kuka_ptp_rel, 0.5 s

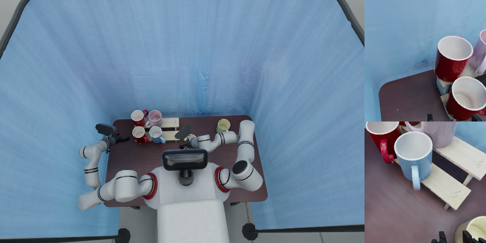R joints 58 95 -143 -116 -141 -78 240, 298 -6 143, 34 30 -89, 65 -76 -1, 30. L joints 5 -88 67 109 113 81 -157, 355 353 202, 57 -23 -79, -37 -93 1, 62. Camera -191 22 1387, 46 -3 -89, -7 -100 -1

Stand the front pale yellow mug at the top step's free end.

R: PTP_REL {A1 -5.87, A2 -5.29, A3 -1.63, A4 -4.22, A5 -0.59, A6 2.25, A7 -2.25}
R: GRIP(31.1)
L: GRIP(62.8)
